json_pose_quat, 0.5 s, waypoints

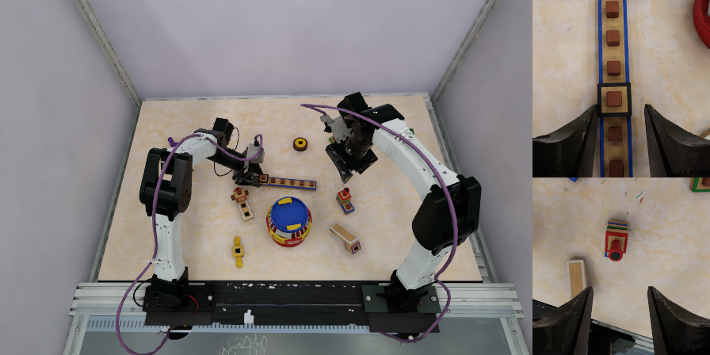R 315 -184 157, 17 11 -98, 52 -85 0, 53. L 371 87 39, -14 -84 -53, -99 14 3, 43. Camera -157 25 959, 50 4 -87, 1 -100 -4
{"right": {"position": [0.315, -0.184, 0.157], "rotation": [0.029, -0.958, -0.268, -0.099], "gripper": 0.053}, "left": {"position": [0.371, 0.087, 0.039], "rotation": [0.376, 0.577, -0.656, 0.309], "gripper": 0.043}}

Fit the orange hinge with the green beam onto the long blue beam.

{"right": {"position": [0.356, -0.187, 0.145], "rotation": [0.000, -0.871, -0.486, -0.066]}, "left": {"position": [0.380, 0.193, 0.084], "rotation": [0.324, 0.724, -0.565, 0.228], "gripper": 0.062}}
